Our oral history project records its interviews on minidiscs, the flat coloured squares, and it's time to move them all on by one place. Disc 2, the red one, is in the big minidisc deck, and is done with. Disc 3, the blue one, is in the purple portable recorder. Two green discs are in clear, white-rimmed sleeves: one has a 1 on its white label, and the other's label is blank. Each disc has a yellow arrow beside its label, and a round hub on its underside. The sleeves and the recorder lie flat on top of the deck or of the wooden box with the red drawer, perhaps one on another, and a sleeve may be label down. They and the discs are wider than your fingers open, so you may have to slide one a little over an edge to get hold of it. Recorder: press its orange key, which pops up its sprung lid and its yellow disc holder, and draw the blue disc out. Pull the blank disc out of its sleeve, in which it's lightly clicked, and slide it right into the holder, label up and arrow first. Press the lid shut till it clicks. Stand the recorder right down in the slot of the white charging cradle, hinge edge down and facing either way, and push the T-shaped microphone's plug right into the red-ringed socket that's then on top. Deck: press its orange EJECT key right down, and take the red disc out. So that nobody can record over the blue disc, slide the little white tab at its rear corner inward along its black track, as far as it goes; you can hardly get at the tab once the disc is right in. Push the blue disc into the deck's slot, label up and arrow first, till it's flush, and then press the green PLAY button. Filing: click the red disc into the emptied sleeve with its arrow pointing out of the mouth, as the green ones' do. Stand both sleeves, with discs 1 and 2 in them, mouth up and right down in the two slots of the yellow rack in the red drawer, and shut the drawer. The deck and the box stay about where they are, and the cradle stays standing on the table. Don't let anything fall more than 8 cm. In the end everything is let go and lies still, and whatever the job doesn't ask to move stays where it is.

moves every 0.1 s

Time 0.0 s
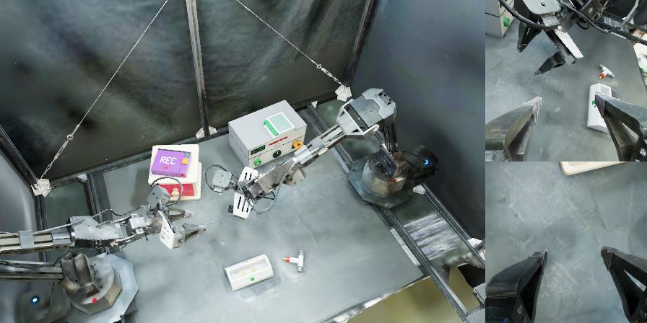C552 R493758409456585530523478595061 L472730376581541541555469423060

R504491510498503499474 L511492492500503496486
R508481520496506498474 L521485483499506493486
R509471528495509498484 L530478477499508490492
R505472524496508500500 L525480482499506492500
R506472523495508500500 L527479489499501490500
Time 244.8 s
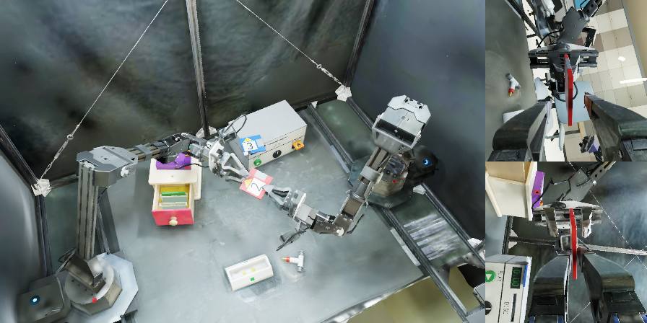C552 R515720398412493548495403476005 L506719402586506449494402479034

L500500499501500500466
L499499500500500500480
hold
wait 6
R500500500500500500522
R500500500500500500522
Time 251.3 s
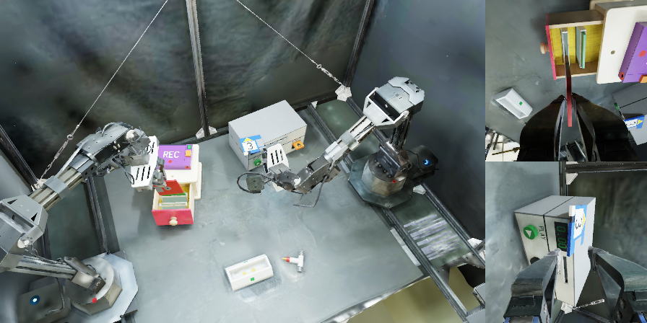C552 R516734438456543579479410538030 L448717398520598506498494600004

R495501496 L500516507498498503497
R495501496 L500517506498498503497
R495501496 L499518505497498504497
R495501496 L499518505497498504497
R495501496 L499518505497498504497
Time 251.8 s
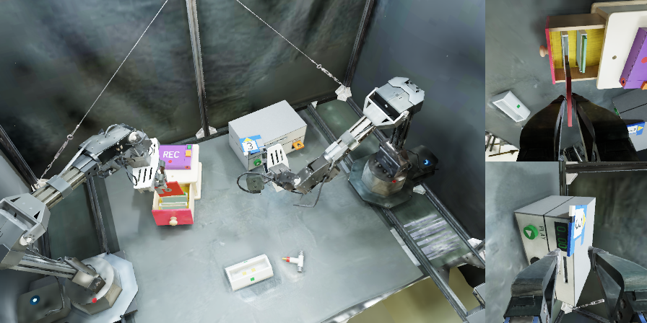C552 R516734438456543579479410538030 L448720399519598505496495600004

R495501497 L499516505498499503497
R496501497 L499513504498499503497
R497500498 L499510504499499503497
R498501498 L499510504498500503497
R498500498 L500510504498500503497
R498500498 L500509504498500503497
R498500498 L500509504
R498500498 L500509504
R498500498 L500509504
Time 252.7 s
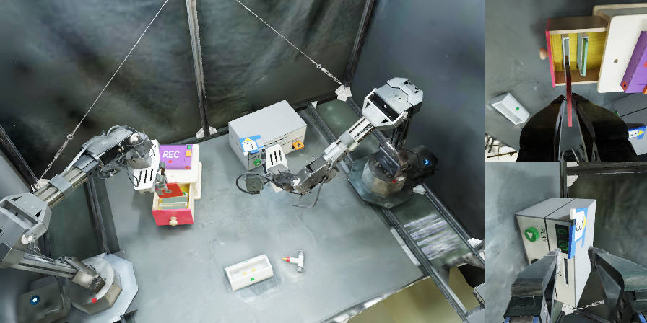C552 R515734438456543578479410538030 L448722399518598505495496600004

R499500498 L500509504
L500509504
L500508505
L500509504
L500506504
L500505504
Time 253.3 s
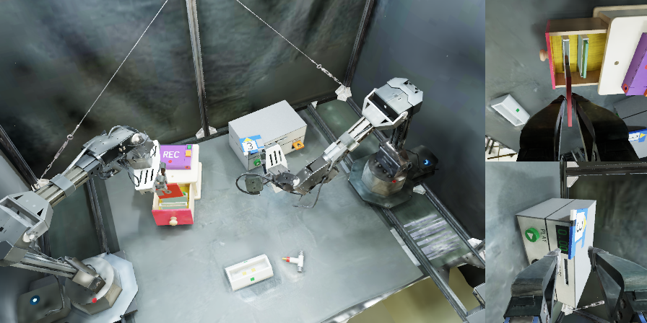C552 R515734438455544578479410538030 L448723399517599504495497600004

L500504503
L500504503
L500504503
L500504503
L500504503
L500504503
L500504503
L501503503
L501501502
L501500502
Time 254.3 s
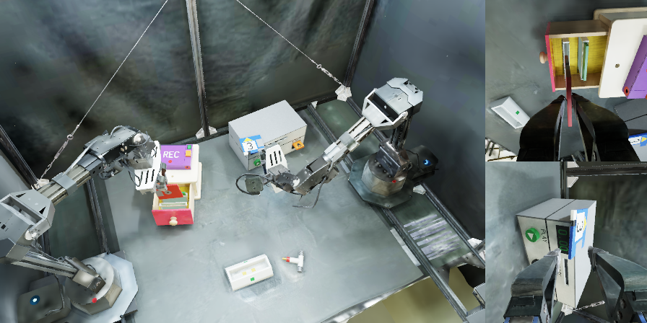C552 R515734437455544578479410538030 L447724399515599503495498600004

L501499502
L501499502
L501499502
L501499502
L501499502
L501499502
L501499501
hold
R499502503507500504500 L500504502501499499497
R498504504514499508500 L500510503500498499497
R498506504518499510500 L499515502
R499506504520499510500 L498519500
R499506505520499510500 L497517498
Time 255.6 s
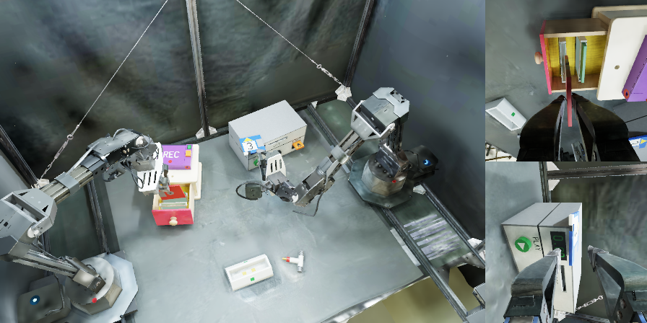C552 R514736439451520585491402518030 L448728401516599504494497600004

R500505505520498511500 L497514498
R499504507515498508500 L497509498
R498502509510499505500 L497507499
R499501509506500503500 L497505498
R500501510503501501500 L497504498
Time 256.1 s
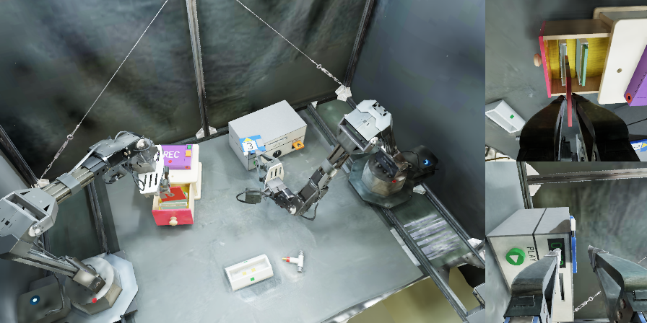C552 R512738441448501585500400501030 L448729401516599504494497600004

R499500510 L496504498
R499499509 L496504498
R499500509 L496504498
R498500509 L496504498
R499500509 L496504498
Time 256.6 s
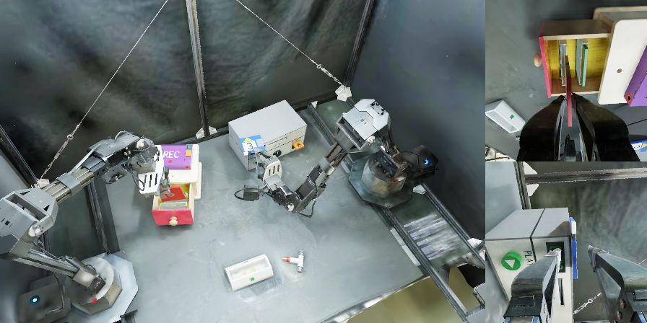C552 R511738444448500585500400500030 L448729401516599504494497600004

R500500507 L496504498
R501500505 L496504498
R501500503 L498503499
R501499502 L499502499
R501500503
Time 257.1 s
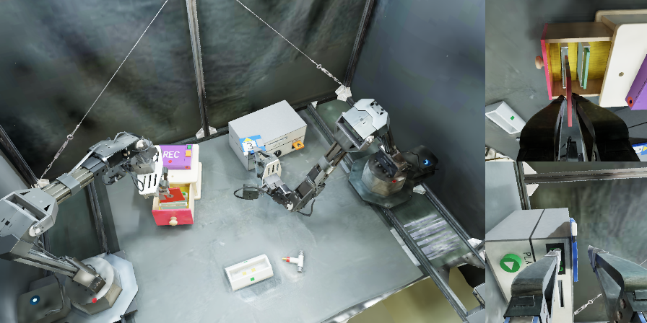C552 R510738445448500585500400500030 L448730400516599503494498600004

R501500503
R501500503
R502499503
R501499502
R502499502
R501499502
R501500502
R501499502
R501500502500500501470 L500502500
R501499502499500501470 L499505500
R502499502499501501483 L499507499500500499497
R502500502 L500506500
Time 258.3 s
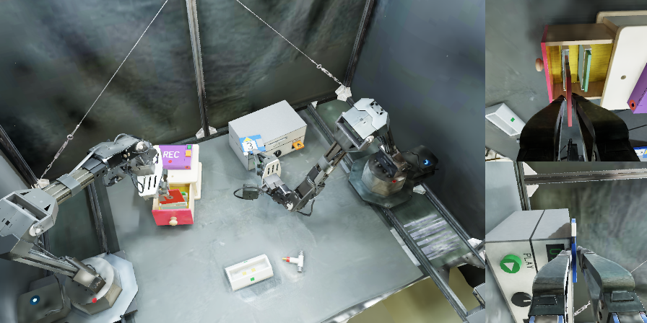C552 R510738445448500585500400500005 L447732400516599503494498600004

R503500503 L500506500
R502499503 L501505500
R502500502 L501506500
R503500503 L500506500
R502499502 L500504500
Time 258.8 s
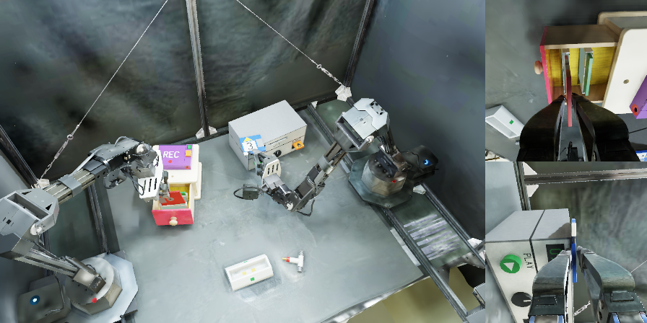C552 R510738445448500585500400500005 L447735400517599503494498600004

R502499502
R502499502
R502500502
R502500502
R502500502
R502500502
R502500502
R502500502
R502500502
R502500502
R501499502
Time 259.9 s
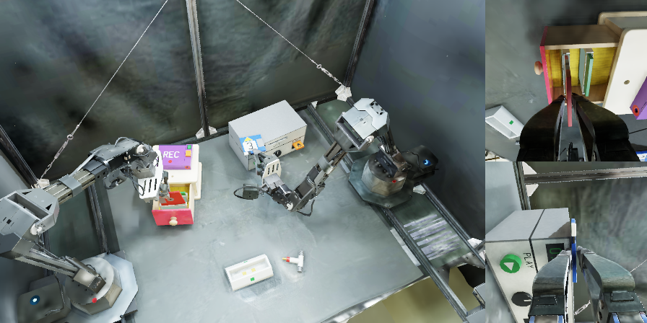C552 R510738445448500586500400500005 L447735400517598503494498600004

R501499502
hold
R502490498 L499500500
R503480496 L497501500500499500497
R512472492 L498502500500499502497
R520469487501498500497 L499503500500499504497
R530478482501497500497 L501503500500499505497
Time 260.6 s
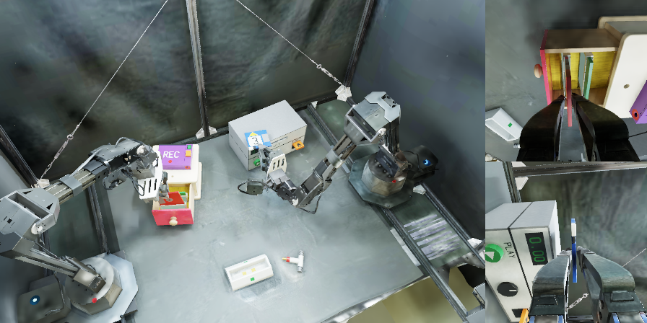C552 R514731444450501587501400501005 L446736400515599503492498600004

R535488481501496500497 L502502500500500505497
R538495482501497499497 L502500501500500505497
R537504483501497500497 L503500502500500505497
R536512485 L503500502501500505497
R535516485 L504499502501500505497
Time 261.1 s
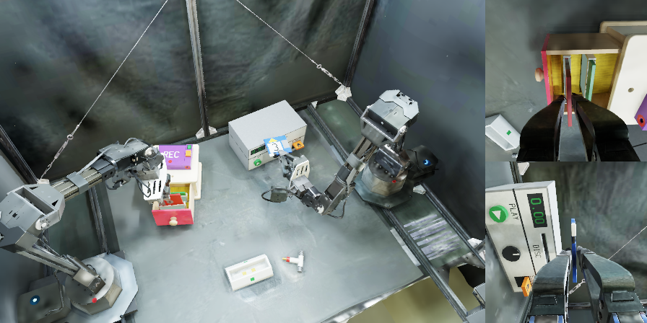C552 R530731438448501585502400502005 L447738400508600502492498600004

R531521487502498498497 L504498502501500505497
R526524489502497498497 L503498502501500504497
R521523491502498498497 L503498502501501504497
R517519493503498498497 L503498502500500503497
R513515495503498498497 L502498502
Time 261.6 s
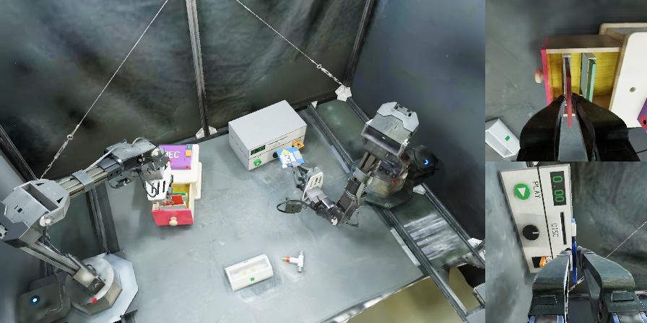C552 R541740433446501584502400502005 L448738400502600502492499600004

R508510501503498498497 L502497502
R503507506 L501497502
R500506507 L501497502
R499506508 L501497502
R499506509 L501498502
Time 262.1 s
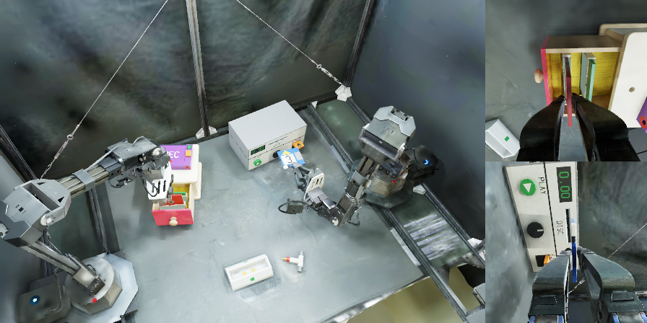C552 R541742435446501584502400502005 L448738400502600501492499600004

R498505508 L502498502
R499504507 L501498501
R500504505 L501498501
R501503503 L501499501
R501502501 L502498501
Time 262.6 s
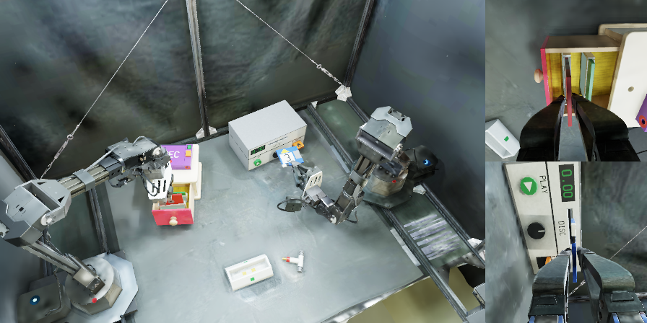C552 R541744437446500584502400502005 L448738400501600502492498600004

L502498501
hold
hold
hold
hold
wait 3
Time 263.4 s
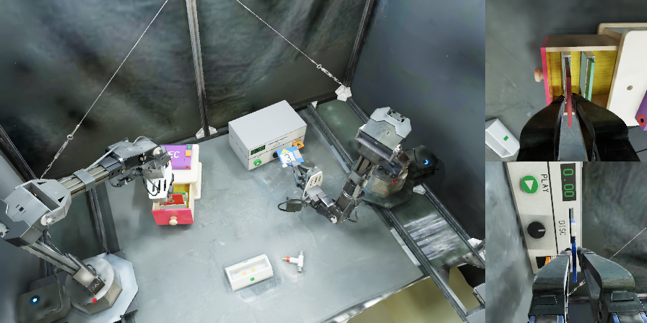C552 R541744438445500584501400500005 L448738401501600502492498600004

hold
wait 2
R497499505 L500505500
R494498510 L500510500
R492498514 L500514500
R491499515500499500497 L498517498
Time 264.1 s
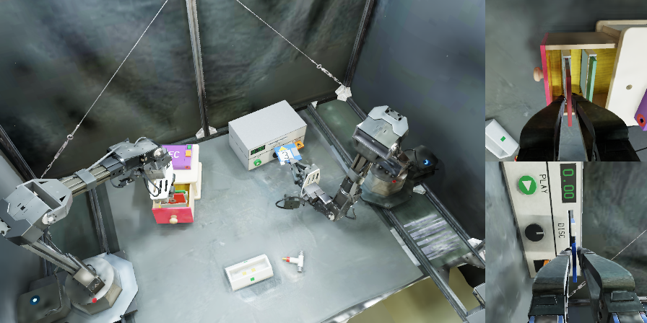C552 R539744440445499583500400499005 L449739402502600503492497600004

R492499512 L498518496
R494499510 L497519495
R496499505 L497518495498500502497
R498498502 L497518494497500503497
R499498500 L498514495
